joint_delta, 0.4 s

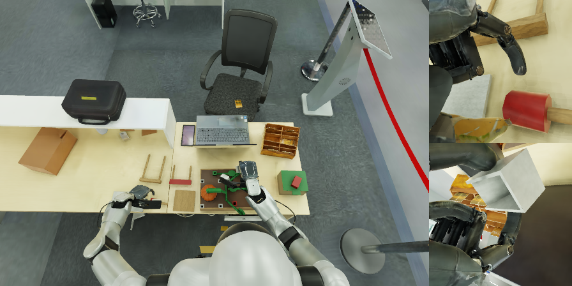R joints -37 -1 36 -72 75 13 30, 507 -106 150, 45 -1 -89, 89 13 45, 36, tips 27 107 127, 18 150 137, 2 107 74, -20 110 78, -39 109 74. L joints -42 44 -51 -54 -30 -15 -24, 389 401 40, -24 -14 -96, -96 16 22, 48, tips 55 -105 119, 62 -159 129, 28 -105 68, 7 -114 72, -12 -119 68. Camera 79 48 1291, 46 -1 -89, -4 -100 -1

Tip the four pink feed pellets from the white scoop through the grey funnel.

R504492492499474476479464t500500500i500500500m500500500r500500500 L500500500500500500500504t500499500
